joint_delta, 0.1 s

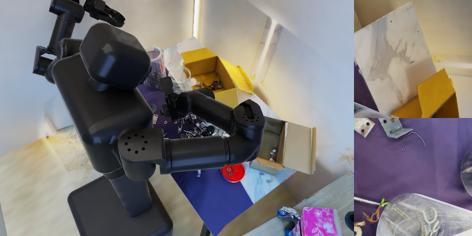R joints -92 -24 111 -126 -102 38 -32, 258 90 62, 12 49 -86, 98 -20 2, 26. L joints 26 34 73 -123 4 50 -97, 261 539 247, 69 -42 -59, -49 -87 3, 26. Camera -70 -553 1097, 27 48 -83, 86 -51 -1

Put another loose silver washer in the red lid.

R532503527486524476485499 L500500500500500500500499
